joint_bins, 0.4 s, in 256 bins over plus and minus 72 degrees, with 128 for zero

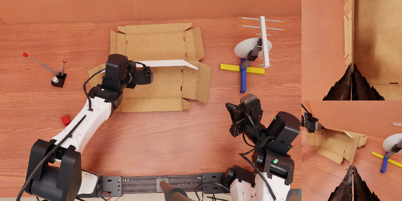R joints -23 35 28 -31 -44 -26, 240 -230 205, 82 39 -42, 43 -90 -1, 0. L joints -20 91 55 -1 0 77, 427 95 167, 76 -27 -59, -62 -1 -78, 3. Camera 38 30 885, 33 0 -95, -3 -100 -1

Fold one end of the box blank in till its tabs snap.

128 128 128 128 128 128 0 115 113 80 194 111 138 0
